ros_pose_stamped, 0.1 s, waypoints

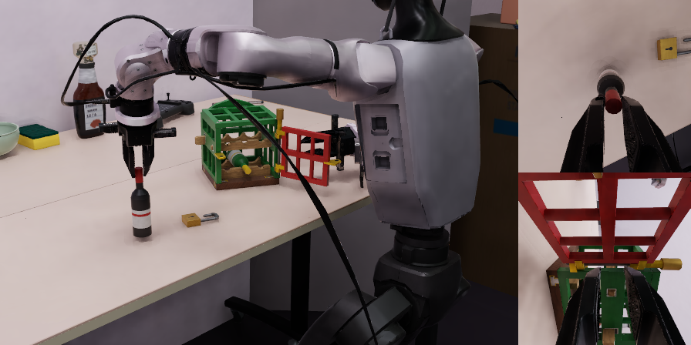R 239 -33 77, 35 94 -2, 0 2 100, 19. L 257 345 119, 24 -15 -96, -52 -86 0, 12. Camera -585 954 466, 66 -68 -32, -72 -69 0
right_pose: {position: {x: 0.2389, y: -0.0334, z: 0.0772}, orientation: {x: 0.124, y: 0.703, z: 0.688, w: 0.128}}
right_gripper: {position: 0.0192}
left_pose: {position: {x: 0.2574, y: 0.3446, z: 0.1185}, orientation: {x: 0.954, y: -0.265, z: 0.135, w: 0.040}}
left_gripper: {position: 0.0121}

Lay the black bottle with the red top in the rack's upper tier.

right_pose: {position: {x: 0.2389, y: -0.0329, z: 0.0770}, orientation: {x: 0.124, y: 0.703, z: 0.688, w: 0.128}}
right_gripper: {position: 0.0185}
left_pose: {position: {x: 0.2642, y: 0.3298, z: 0.1296}, orientation: {x: 0.924, y: -0.314, z: 0.216, w: 0.002}}
left_gripper: {position: 0.0000}
